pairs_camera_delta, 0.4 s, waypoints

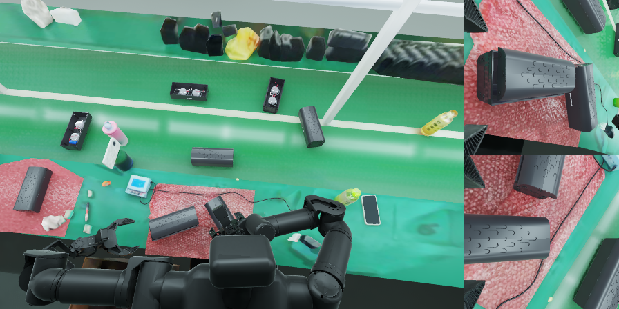R -32 292 1094, -25 -2 97, 85 -49 21, 108. L -414 356 1124, 77 -1 64, 33 87 -38, 108. Camera 1280, 0 -40 -92

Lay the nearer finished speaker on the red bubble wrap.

done
